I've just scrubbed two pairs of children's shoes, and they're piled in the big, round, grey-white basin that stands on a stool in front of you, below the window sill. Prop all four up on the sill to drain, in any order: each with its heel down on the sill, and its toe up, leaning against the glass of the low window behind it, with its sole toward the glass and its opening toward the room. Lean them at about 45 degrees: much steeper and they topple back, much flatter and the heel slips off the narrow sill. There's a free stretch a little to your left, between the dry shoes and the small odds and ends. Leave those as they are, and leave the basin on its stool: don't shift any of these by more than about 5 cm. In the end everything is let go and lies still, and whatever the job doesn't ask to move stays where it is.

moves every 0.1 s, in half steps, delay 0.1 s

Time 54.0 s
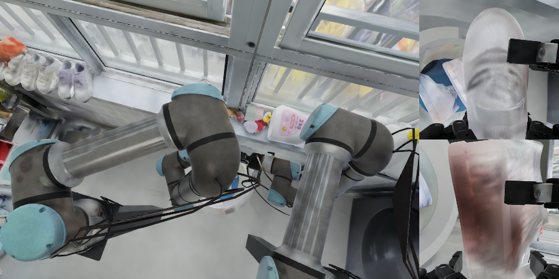C574 R517765308414540532460409506088 L513765287543590489587456477062

R509498500
R534492498499500498500
R563480489
R590468477
R603454465
R599448456
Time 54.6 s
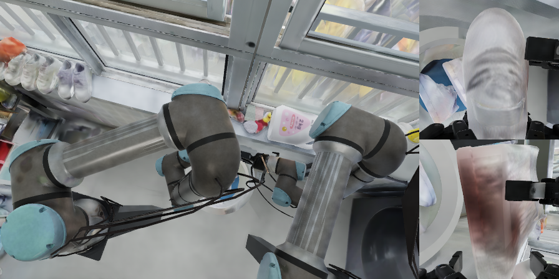C574 R523763307415541532459409506088 L513765287543590489587456477062

R580452458
R553464467
R530476480
R515488489
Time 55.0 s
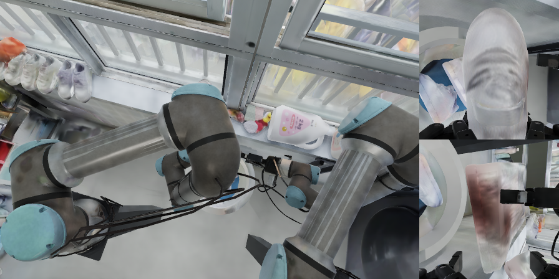C574 R534758303415541532459409506088 L513765287543590489587456477062

R506494495
R504496498
hold
hold
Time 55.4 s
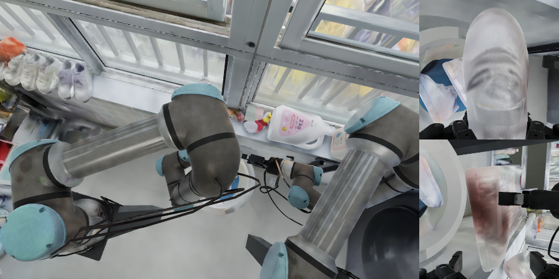C574 R535757302415541532459409506088 L513765287543590489587456477062

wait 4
L495484513504500498490
L475446551510498498490
L440394601521496497490
L396336650530494499490
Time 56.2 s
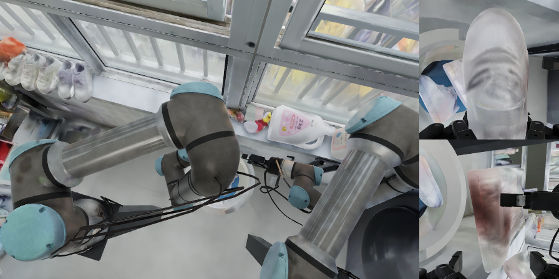C574 R535756302415541532459409506088 L512763289543590491587456477062

L405356630527494501490
L364326647532494503490
L327312646536492506490
L352348615528494505490
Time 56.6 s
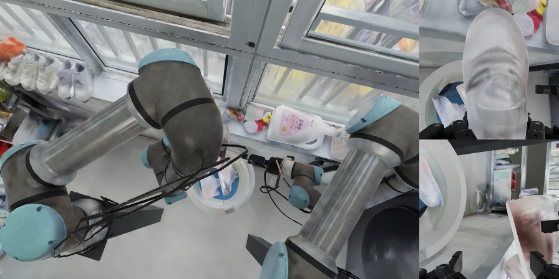C574 R535756302415541532459409506088 L501744306544590502587459474062

L326342607532494508490
L326356587528494509490
L346380567524494509490
L386414545519496507490
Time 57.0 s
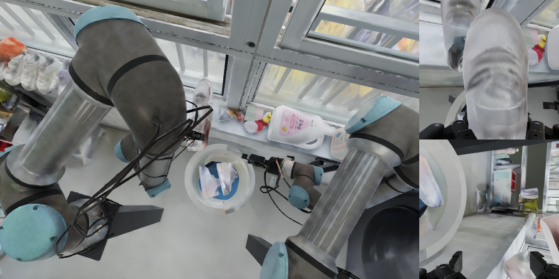C574 R535756302415541532459409506088 L481725319541590515589464471062

L428448526511496504490
L460472514505498502490
L481486506
L491494504
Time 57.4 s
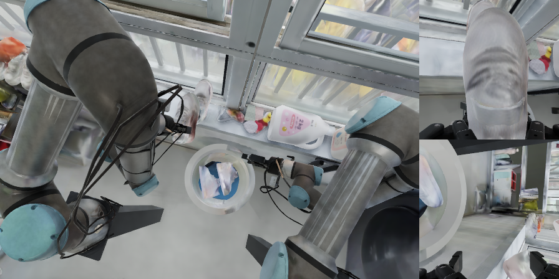C574 R535756302415541532459409506088 L470717323539590521590468471062

L496498502
hold
hold
hold
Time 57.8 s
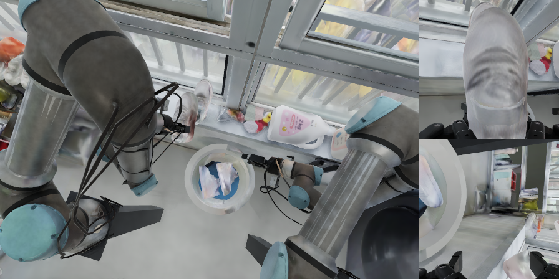C574 R535756302415541532459409506088 L469716324539590521590468471062

hold
L493508514503500503490
L469528553509498505490
L429558606518496511490
L379592660526492519490
L325620697534490526490
L347602661528492523490
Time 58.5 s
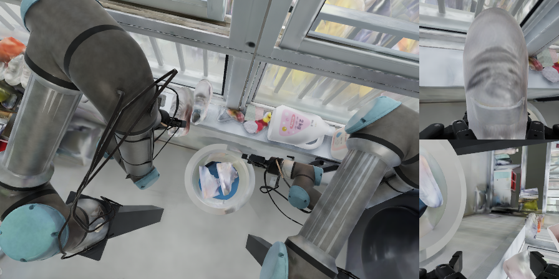C574 R535756302415541532459409506088 L462722335535590527592474470062

L313614661528490527490
L293618645524490529490
L333594610518492525490
L332590595515492524490
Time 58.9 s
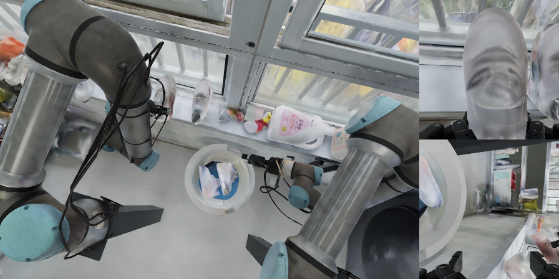C574 R535756302415541532459409506088 L441736355524589539595487472062

L364572568511494519490
L402550546508496514490
L437532526506498508490
L465518514
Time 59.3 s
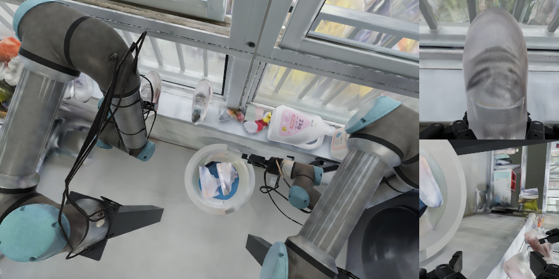C574 R535756302415541532459409506088 L424745364515588544596497474062

L484510507
L493506503
L496502502
hold
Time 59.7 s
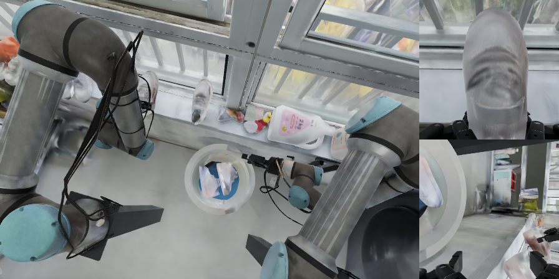C574 R535756302415541532459409506088 L421746365514588545596498474062

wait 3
L508514523508500499490
L518538560523500496490
L521552576531500495490
L519546566526500495490
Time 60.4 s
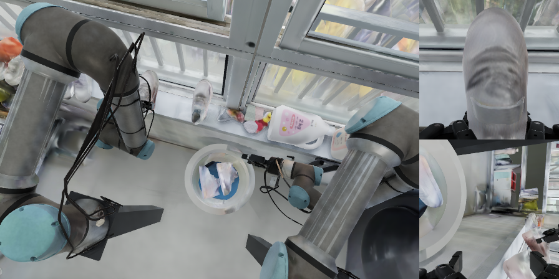C574 R535756302415541532459409506088 L421748368514586548597499474062

L513532544518500496490
L509518525510500498490
L505508511
L502504505
